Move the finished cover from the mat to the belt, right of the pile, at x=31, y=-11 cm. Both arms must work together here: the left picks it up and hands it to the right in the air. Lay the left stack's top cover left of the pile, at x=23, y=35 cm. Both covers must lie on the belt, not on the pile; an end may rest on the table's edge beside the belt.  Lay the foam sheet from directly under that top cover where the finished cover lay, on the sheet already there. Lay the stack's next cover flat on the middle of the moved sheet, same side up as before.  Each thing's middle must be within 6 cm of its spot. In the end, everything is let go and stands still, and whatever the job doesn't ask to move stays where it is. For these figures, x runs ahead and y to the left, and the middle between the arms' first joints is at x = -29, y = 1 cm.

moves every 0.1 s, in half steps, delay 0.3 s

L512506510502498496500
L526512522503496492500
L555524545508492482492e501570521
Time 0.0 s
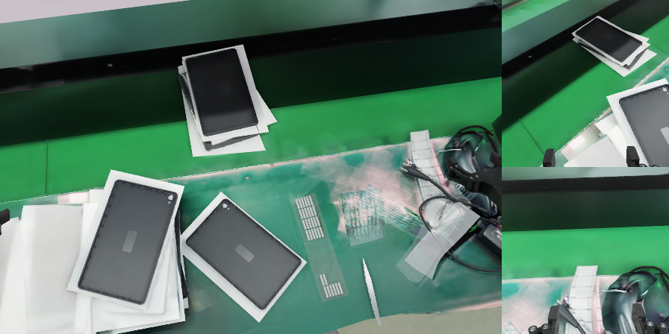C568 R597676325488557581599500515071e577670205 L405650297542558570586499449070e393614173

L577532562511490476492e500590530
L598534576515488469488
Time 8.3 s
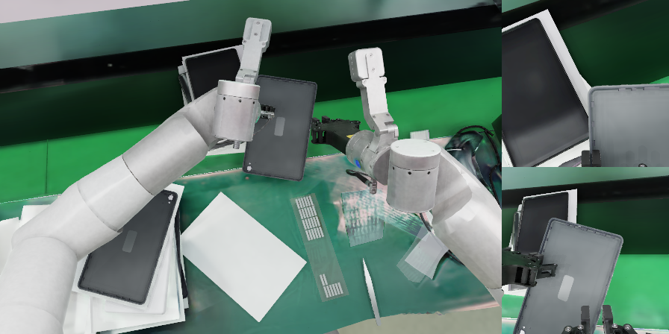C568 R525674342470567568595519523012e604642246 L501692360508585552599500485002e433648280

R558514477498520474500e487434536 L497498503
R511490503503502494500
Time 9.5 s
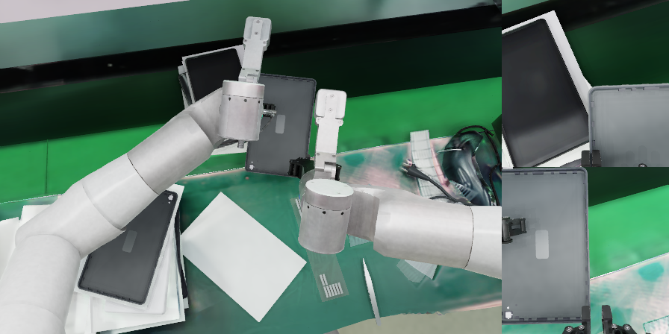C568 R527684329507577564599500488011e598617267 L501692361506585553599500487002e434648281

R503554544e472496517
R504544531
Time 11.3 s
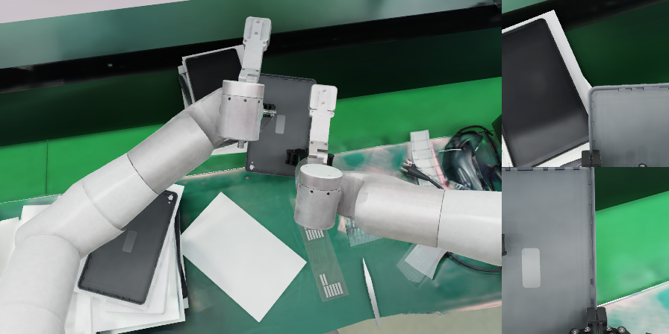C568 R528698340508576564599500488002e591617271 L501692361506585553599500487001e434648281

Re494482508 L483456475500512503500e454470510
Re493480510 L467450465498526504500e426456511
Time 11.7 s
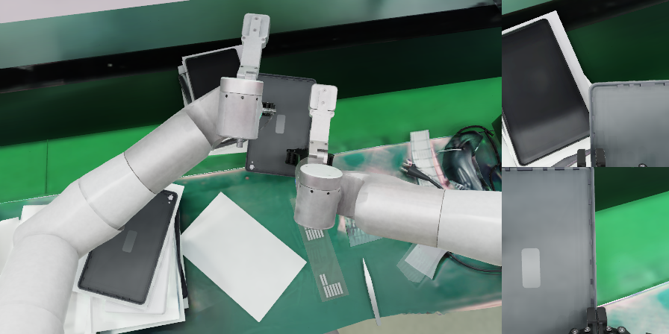C568 R528698340508577564599500488002e591617272 L501688358508585552599500486009e432646282

R571504532480490499500 L403470442495568515500
R597504546472486499500 L403468442495570515500e368376469
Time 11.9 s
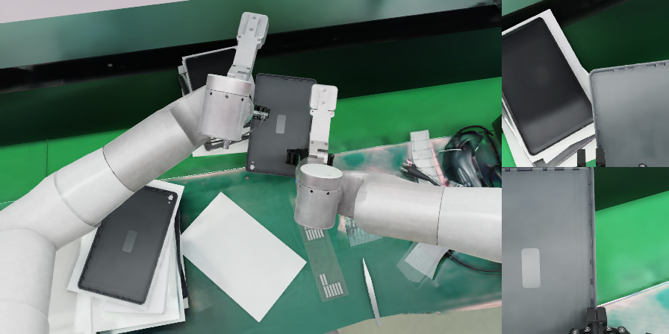C568 R528698340507577563599500489002e591615272 L497683354512586550596502474009e423642282

R625502559466484499500 L402472441495568515500e374326467
R632502563463482499500e514484492 L387470431494578520500e383312450
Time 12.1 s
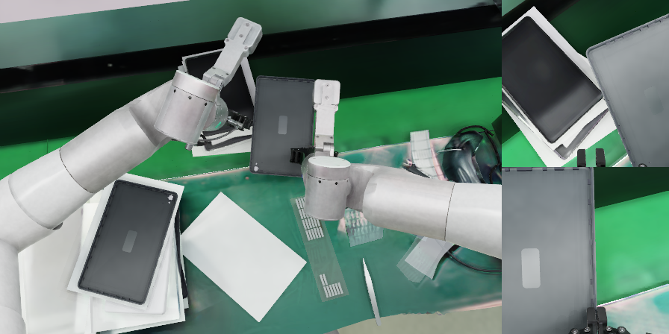C568 R531699341504581559600499494002e593613271 L489680348519588544587506451009e412637279

R628514562462482497500e483502511 L362470410489590524500e391320424
R611530552462482500500 L339470388485604528500e396336403
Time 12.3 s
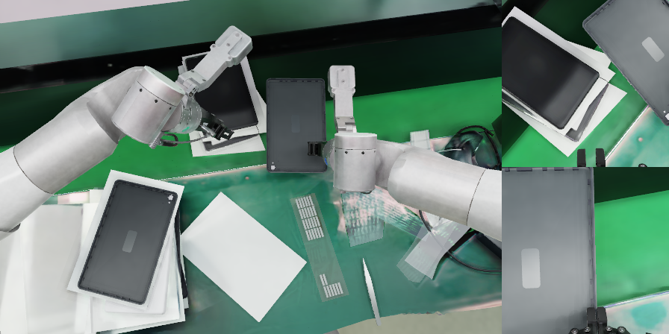C568 R540701345500587549600499502002e597610270 L484677344525588539575507435009e402630277

R561548531477492499500 L314474364482618533500e400362383
R523554516494502497500 L290476340479628539500e403392369
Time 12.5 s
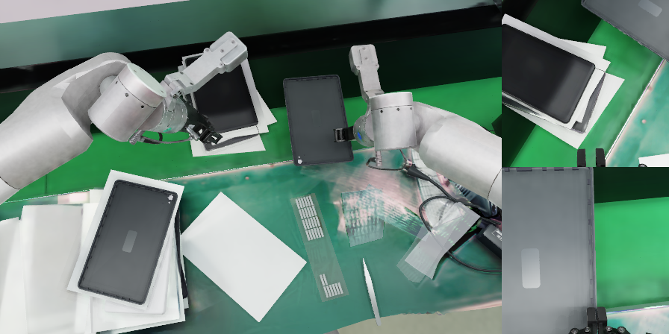C568 R553701351498593536599498511002e597608270 L480675342529588537565510425009e396619275

R492548500 L280484330476628544500e416420371
R496532498 L276494326475624550500e428446378
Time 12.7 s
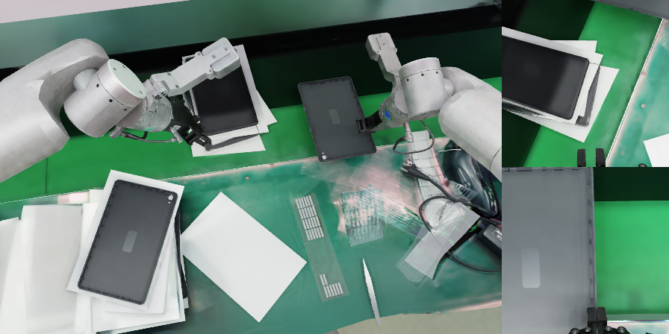C568 R563705355496597524599500517002e593610272 L476672340533588534552513416009e391611272

R497512503 L295504343475604550500e444468399
R496504501 L327506374478578544500e461482422
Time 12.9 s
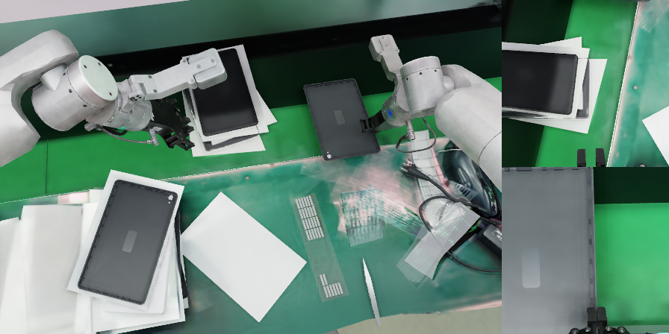C568 R565710356497597523599499516002e590612273 L471669336538588528533516407009e386604267

R496500501 L388504426488542528500e479494454
R496500501 L467498482497508506500
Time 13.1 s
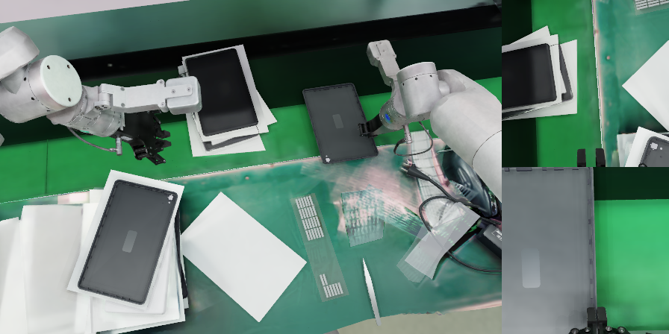C568 R565713356497597523599499516002e589614274 L460668326537592515505515401009e382600260

R496500501
R496498501
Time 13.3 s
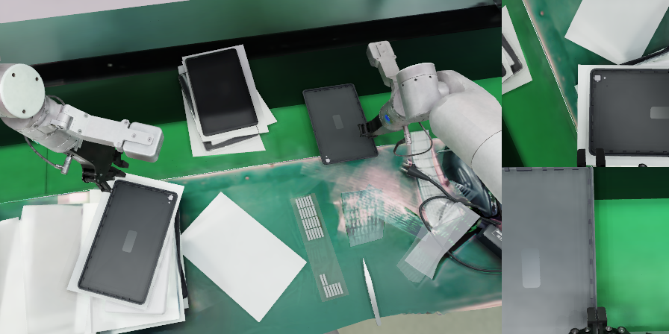C568 R565713356497597523599499516002e588614274 L445668315526597501479507402009e379599254

R496498501
R496498501
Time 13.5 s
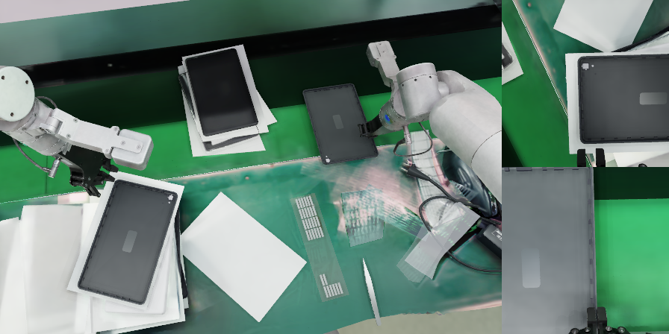C568 R565713356497597523599499516002e588614274 L443668314524597501477506403009e378599252

hold
hold
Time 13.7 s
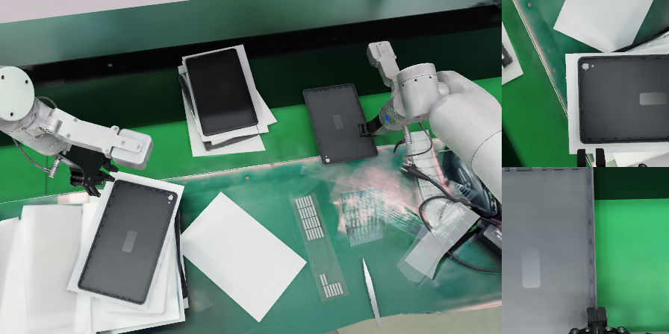C568 R565713356497597523599499516002e588614274 L443668314524597501477506403009e378599252

hold
hold
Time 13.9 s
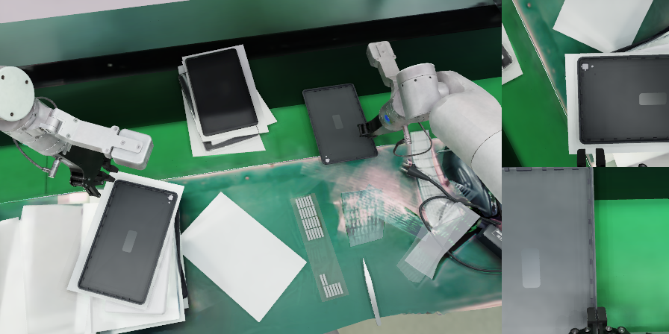C568 R565713356497597523599499516002e588614274 L443668314525597500477506403009e378599252

hold
R501498501500500500514 L510512502
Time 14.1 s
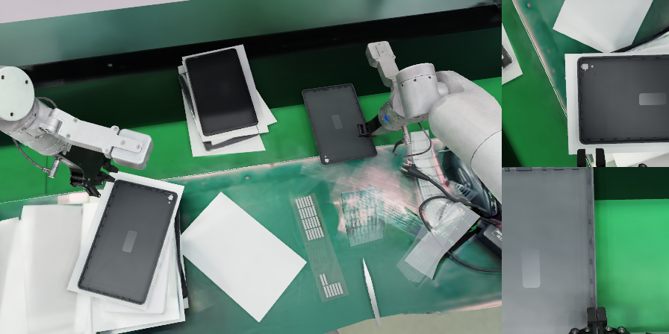C568 R564713356497597523599499516002e588614274 L443668314525597500477506403009e378599252

R500496500500500500509 L521526502
R500482500500500506507 L542554504
R501470499498502510500 L558576504
R494450484497504517500 L545578499
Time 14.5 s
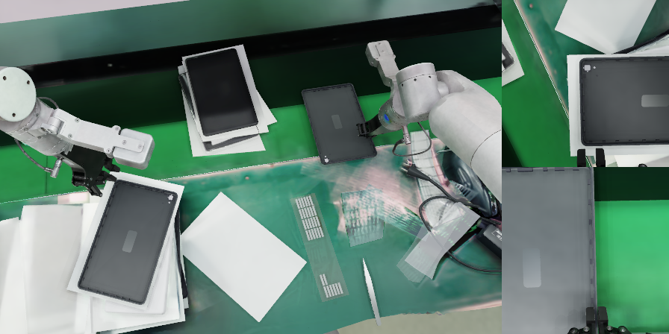C568 R564713356497597523599500517007e588613274 L444670315525597501478507403009e378599253

R479438468496504523500 L526572495
R463434445496504528506 L511550498
